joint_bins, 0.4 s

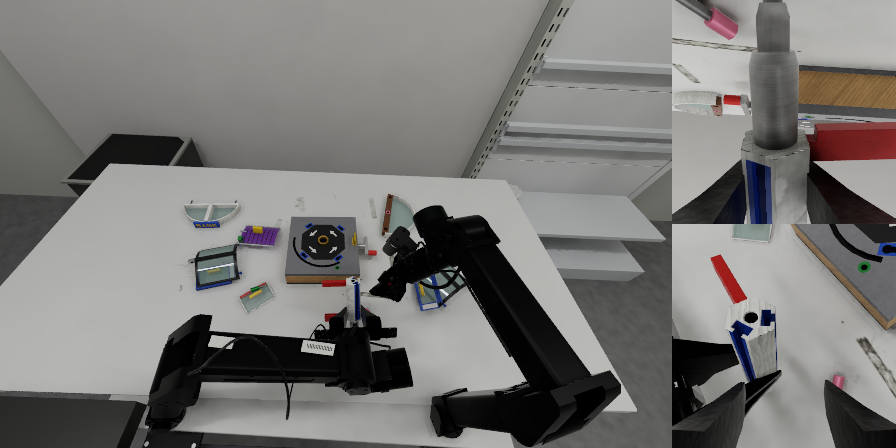R joints 17 85 85 -81 -36 -31, 231 -141 181, 0 61 -80, 78 -50 -37, 48. L joints -84 115 92 -53 -63 102, 199 -90 117, 87 -1 -49, -3 100 -9, 32. Camera -59 -33 739, 64 -1 -77, 2 -100 3

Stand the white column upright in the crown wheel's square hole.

128 128 128 128 128 128 140 130 138 136 135 125 141 0
